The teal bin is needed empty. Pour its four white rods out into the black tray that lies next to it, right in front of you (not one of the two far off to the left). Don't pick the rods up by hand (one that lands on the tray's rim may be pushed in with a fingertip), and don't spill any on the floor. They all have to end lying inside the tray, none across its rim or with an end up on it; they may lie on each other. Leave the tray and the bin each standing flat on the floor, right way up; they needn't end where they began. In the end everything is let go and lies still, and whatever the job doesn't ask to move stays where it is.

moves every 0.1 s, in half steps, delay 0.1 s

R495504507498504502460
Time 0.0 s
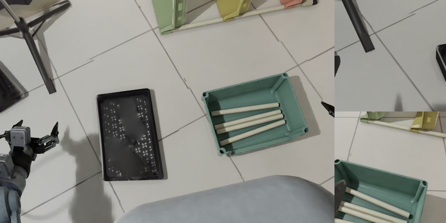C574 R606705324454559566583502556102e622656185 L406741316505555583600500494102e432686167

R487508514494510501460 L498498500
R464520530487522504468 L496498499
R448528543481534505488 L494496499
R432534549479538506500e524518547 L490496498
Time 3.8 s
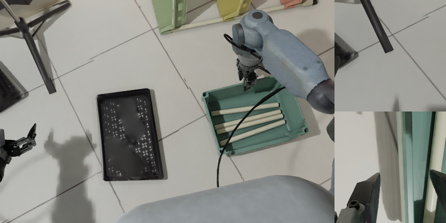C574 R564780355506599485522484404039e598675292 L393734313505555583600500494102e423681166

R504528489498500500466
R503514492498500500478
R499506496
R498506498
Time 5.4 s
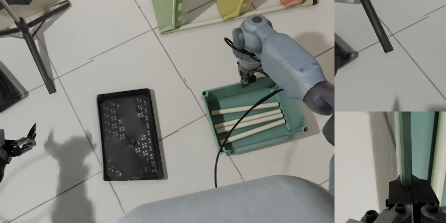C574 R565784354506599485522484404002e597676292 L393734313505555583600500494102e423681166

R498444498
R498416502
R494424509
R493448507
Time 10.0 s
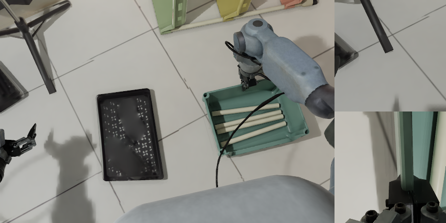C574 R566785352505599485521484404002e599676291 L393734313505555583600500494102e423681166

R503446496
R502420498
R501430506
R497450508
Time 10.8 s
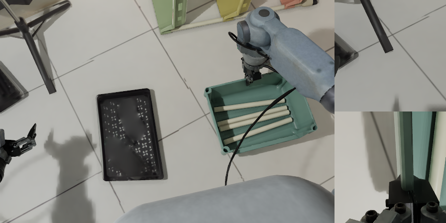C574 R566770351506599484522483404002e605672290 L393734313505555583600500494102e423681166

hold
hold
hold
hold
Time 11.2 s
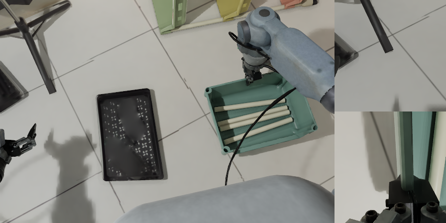C574 R566770351506599484522483404002e606672290 L393734313505555583600500494102e423681166

hold
R489494496504496503498
R475490491506492503498
R439478479513478504498
R408468469521468508498
R383462459522460512498e525490486
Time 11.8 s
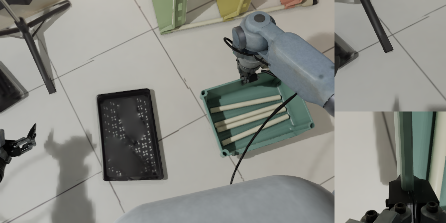C574 R559766350505600493531492405002e608672288 L393734313505555583600500494102e423681166

R378460456524458512498e519490493
R380456456524458514498
R376456455523458516498
R379462452521456518498
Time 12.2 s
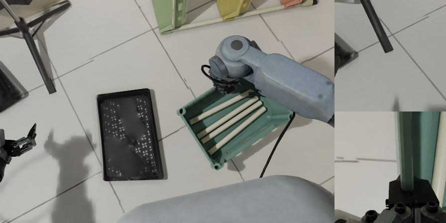C574 R535758343495599511556512418002e612671286 L393734313505555583600500494102e423681166

R375462449519456520498
R375464451518458522498
R374464453516458523498
R377468451514458525498
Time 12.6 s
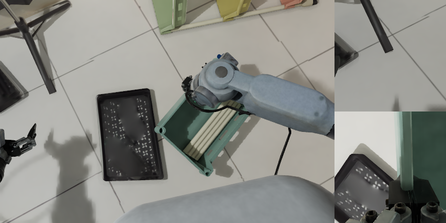C574 R511750334476595521574532441002e611673285 L393734313505555583600500494102e423681166

R377468451514458525498
R379472452512458526498e474530489
R379474452509458528498e470534488
R382478456505460527498
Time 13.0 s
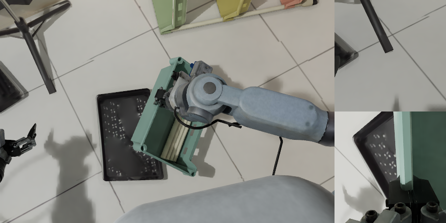C574 R487744325453586519580551469002e606676285 L393734313505555583600500494102e423681166

R383480461505460527498
R383482461505462527498
R385486461503462527498e442530504
R398492466500466524498e440528504
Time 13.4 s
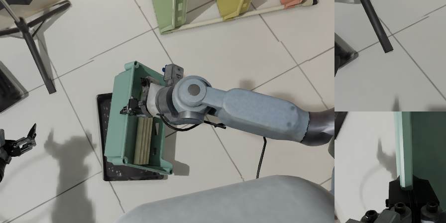C574 R463739317433574505573568495002e598681286 L393734313505555583600500494102e423681166

R415494475496474520498
R448500487498482512498
R463498491501488508498
R484500497499494504498
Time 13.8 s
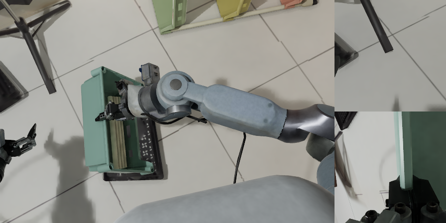C574 R448738312424565492564576506002e589684287 L393734313505555583600500494102e423681166

R492498497e496494509
R496498499
R496498499
R496498497
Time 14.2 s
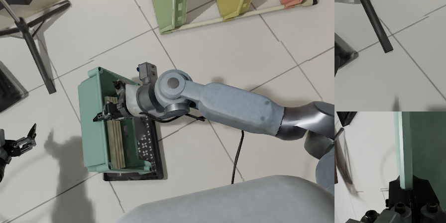C574 R447738312424564490564577507002e588683289 L393734313505555583600500494102e423681166

R496498497
R496498497
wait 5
R500498500499500504498
R500496500498500510498
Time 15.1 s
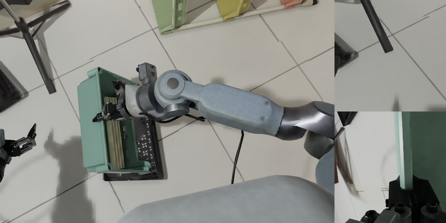C574 R447738312423563490563578507002e588683288 L393734313505555583600500494102e423681166

R506500499496500522498
R510502500494502533498e538498480
R520508500494502535498e540496481
R527516497494500535498
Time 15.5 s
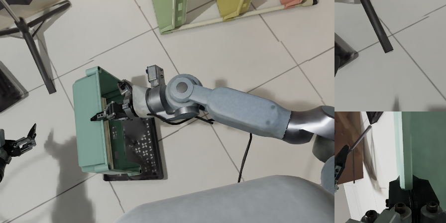C574 R447736312412546489546589505002e593684286 L393734313505555583600500494102e423681166

R529514497492500533498
R531514499493502527498
R538508505494502523498e516490501
R542506503494500523498e515486509
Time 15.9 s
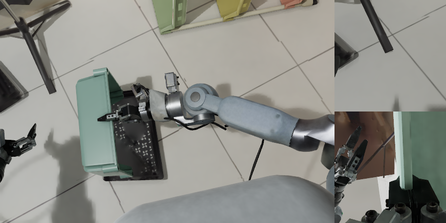C574 R451736312404523487523597501002e597685282 L393734313505555583600500494102e423681166

R549506509498500522498
R549504509496500522498
R550506507494500521498
R550508507494500519498e501496506
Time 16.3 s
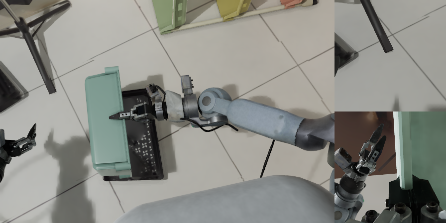C574 R460735313401506487506600499002e599683282 L393734313505555583600500494102e423681166

R536510504496500513498e498492514
R526510503499500508498
R512504502
R504502501
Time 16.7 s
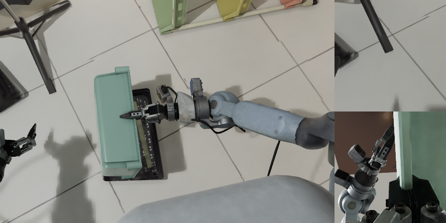C574 R466736314401496487496600497002e599683283 L393734313505555583600500494102e423681166

hold
hold
hold
R506500499501500494498
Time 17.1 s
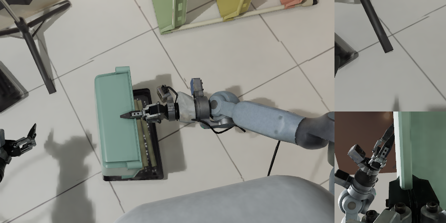C574 R466737314401496487496600497002e599682283 L393734313505555583600500494102e423681166

R512500500502500488498
R529496507505500472498
R538492513507502461498e574432517
R547480512508500455498e577418522
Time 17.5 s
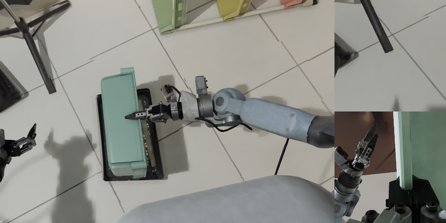C574 R471739315402513488513599498002e606677284 L393734313505555583600500494102e423681166

R544478504509498449498
R546480502509498449498
R546482504509498451498
R545494508509498449498
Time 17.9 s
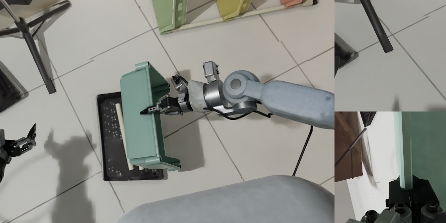C574 R482738318414550490550586503002e618663287 L393734313505555583600500494102e423681166

R545508510510500447498
R547522510510500447498
R547532508507498448498
R545544510507498448498
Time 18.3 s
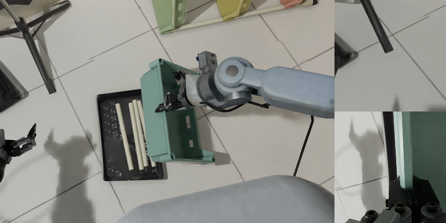C574 R493742320441580494580560507002e617657293 L393734313505555583600500494102e423681166

R547554512508500446498
R549574511508500445498
R550588513508500445498
R550606513506502446498
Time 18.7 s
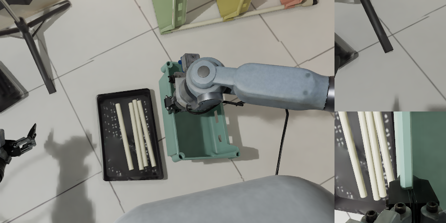C574 R503754322476597499597524509002e604659301 L393734313505555583600500494102e423681166

R550614515505502448498e400554513
R543608510505502458498e413552501
R535600500502502468498
R528574503502502478498
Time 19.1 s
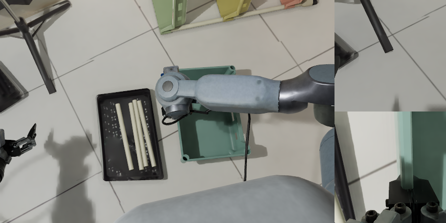C574 R509775324508600503599492509002e586668305 L393734313505555583600500494102e423681166

R522552504501502486498
R514532502501502494498
R508520501
R508510499
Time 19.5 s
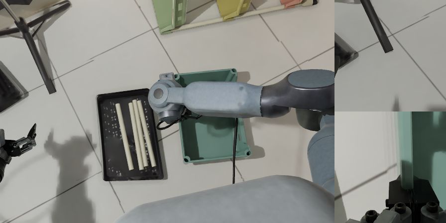C574 R511784325515599504598485508002e578671304 L393734313505555583600500494102e423681166

R506504499e495494505
R506504499e497494506
R504502499
R504502499
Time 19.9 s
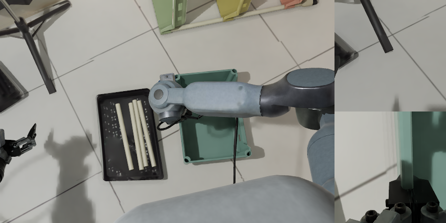C574 R512784324515599504598484508002e578671304 L393734313505555583600500494102e423681166

R504502501
R504502501
R504502499
R504502499
hold
R502502500498500498540
R502504500498500500540
R498486498500500502540
R497466495501500504530
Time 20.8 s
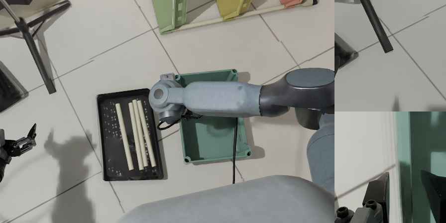C574 R513785324516599503598484508035e579670305 L393734313505555583600500494102e423681166

R495426495504498511518
R497396493505498517509e575450511
R510390492504498521500
R518396493506498521500
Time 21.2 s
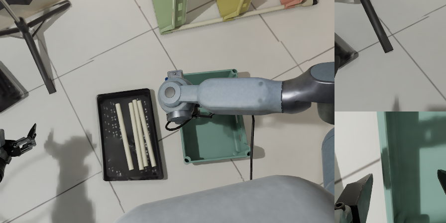C574 R515771323509599506599491508059e590664305 L393734313505555583600500494102e423681166

R519426493505498517500
R511452496502498513500
R502478498
R497490504
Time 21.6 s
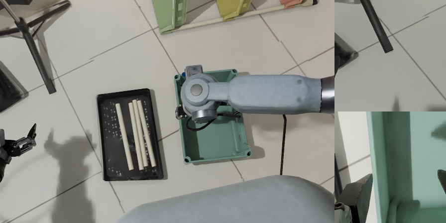C574 R519758321499600508600500508059e604657303 L393734313505555583600500494102e423681166

R494496501
R495496503
R495496503
R495496503
R498498502
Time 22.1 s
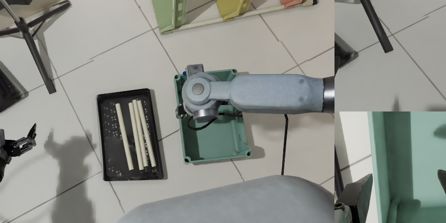C574 R519758321498600508600501508059e604657303 L393734313505555583600500494102e423681166

hold
hold
hold
hold
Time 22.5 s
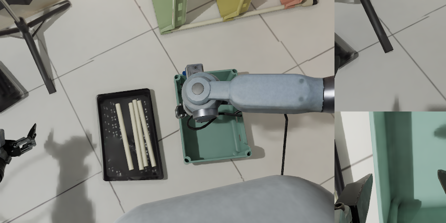C574 R519757321498600508600501509059e604657303 L393734313505555583600500494102e423681166

hold
hold
hold
hold
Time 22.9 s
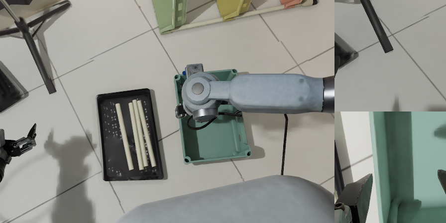C574 R519757321498600508600501509059e604657303 L393734313505555583600500494102e423681166

hold
hold
hold
hold
